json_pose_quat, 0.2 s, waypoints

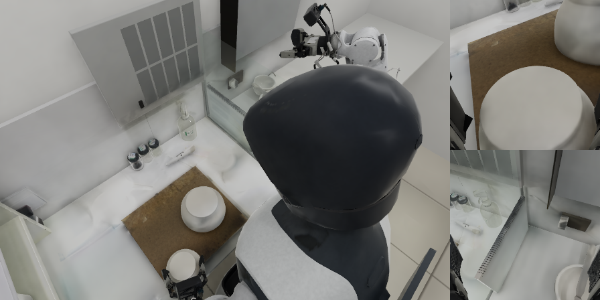R 454 -451 486, 90 37 -24, 38 -93 -1, 120. L 231 221 99, 94 -34 0, -33 -92 -21, 115. Camera 19 226 951, 43 -39 -81, -68 -74 0
{"right": {"position": [0.454, -0.451, 0.486], "rotation": [0.121, -0.772, -0.148, -0.606], "gripper": 0.120}, "left": {"position": [0.231, 0.221, 0.099], "rotation": [0.049, 0.679, -0.196, 0.706], "gripper": 0.115}}

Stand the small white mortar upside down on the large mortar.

{"left": {"position": [0.234, 0.220, 0.099], "rotation": [0.049, 0.679, -0.195, 0.706]}}
